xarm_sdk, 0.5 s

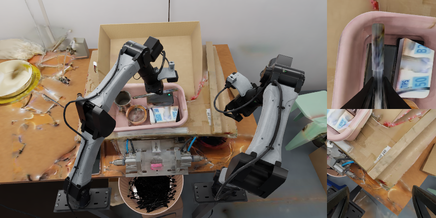R 226 -309 333, 39 26 -88, 64 -77 5, 89. L 370 -51 258, 6 -37 -93, -99 -13 -2, 13. Camera -178 -35 910, 57 -3 -82, -5 -100 0
right.set_servo_cartesian([226.4, -308.7, 333.4, 176.5, -27.6, 41.4])
right.set_gripper_position(768)
left.set_servo_cartesian([370.1, -51.4, 257.7, -179.0, -22.0, -83.1])
left.set_gripper_position(116)

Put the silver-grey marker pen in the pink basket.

right.set_servo_cartesian([226.5, -308.7, 333.3, 176.4, -27.7, 41.5])
left.set_servo_cartesian([369.1, -58.6, 228.7, -179.6, -22.5, -83.9])
left.set_gripper_position(70)
